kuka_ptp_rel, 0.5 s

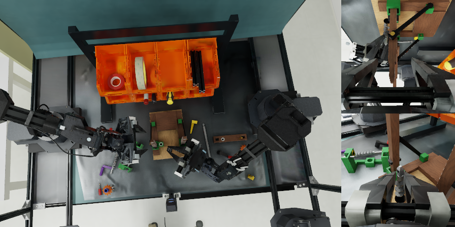R joints 40 28 24 85 -68 -37, -134 -13 112, 52 82 -24, 84 -54 -3, 10. L joints -21 -9 22 16 50 150, -104 82 224, 1 -51 -86, 100 3 0, 54. Camera -198 -10 1043, 22 -1 -98, -8 -100 0

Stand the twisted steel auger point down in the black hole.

R: PTP_REL {A1 0.03, A2 1.43, A3 0.27, A4 -0.63, A5 -0.17, A6 1.80}
R: GRIP(0.0)
L: GRIP(55.3)
